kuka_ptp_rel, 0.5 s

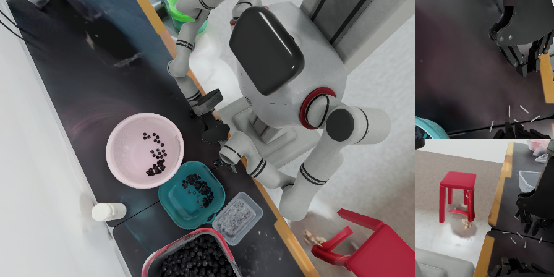R joints 13 104 -131 -81 -93 -53 84, 172 15 34, -11 77 -63, 96 24 12, 15. L joints -32 -109 131 103 141 95 -148, 208 106 30, 0 -7 -100, -99 15 -1, 8. Camera 346 219 1046, -13 -22 -97, -86 50 0

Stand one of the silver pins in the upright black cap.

R: PTP_REL {A1 0.31, A2 3.87, A3 3.69, A4 11.84, A5 9.76, A6 -5.22, A7 -8.59}
R: GRIP(9.1)
L: PTP_REL {A1 -1.15, A2 -0.68, A3 0.74, A4 -1.88, A5 -0.18, A6 -0.68, A7 1.20}
L: GRIP(6.7)
